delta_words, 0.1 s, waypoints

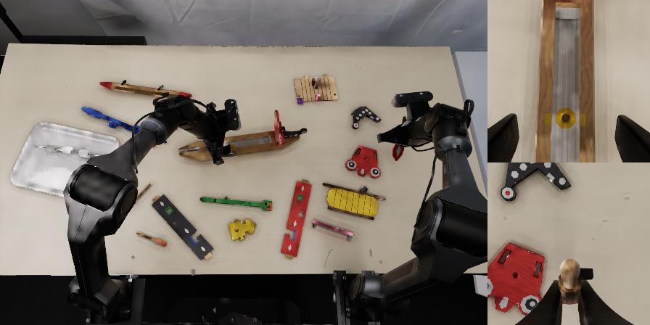R 418 816 370, 7 96 26, 99 -11 11, 11. L -22 869 380, 49 87 7, 16 -1 -99, 68. Camera 933, 2 94 34, 100 -2 0

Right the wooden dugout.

R right 12 down 10 near 20 tipnear 2 cw 11 tipleft 6 close 11 L up 1 tipaway 0 open 1
